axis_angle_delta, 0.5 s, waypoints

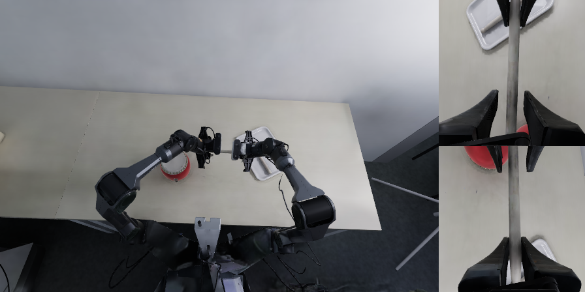R 322 -105 170, 28 49 -83, 95 0 32, 14. L 320 12 181, 30 -36 -88, -95 0 -33, 33. Camera -120 -38 1068, 46 1 -89, 6 -100 1

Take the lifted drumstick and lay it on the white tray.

right position: 0.8 -6.8 -0.8; rotation: 0.17 0.27 -0.95 5.8; gripper: 0.0
left position: -1.0 1.4 2.5; gripper: 5.0
